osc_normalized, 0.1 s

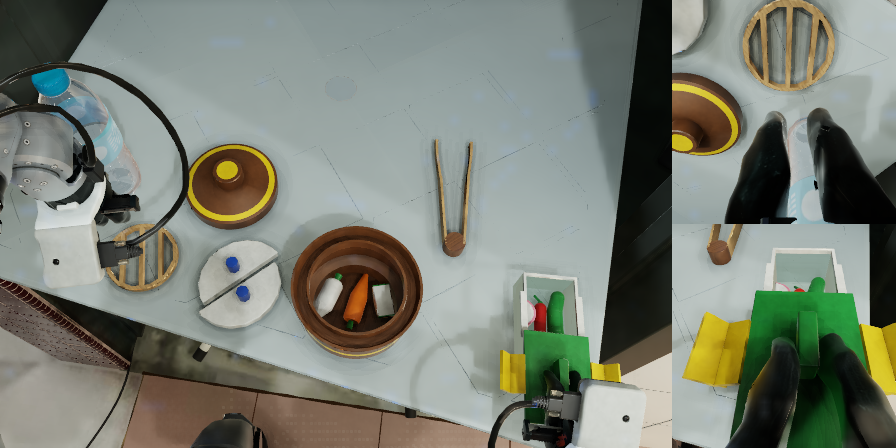R 229 -244 73, 87 -1 -48, -1 -100 0, 10. L 343 237 113, 15 3 -99, -22 97 0, 11. Camera 88 -32 681, 43 5 -90, 11 -99 0

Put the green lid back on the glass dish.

[0.002, -0.001, 0.001, 0.000, 0.000, 0.000, 1.00, 0.000, 0.000, 0.000, 0.000, 0.000, 0.000, 0.72]
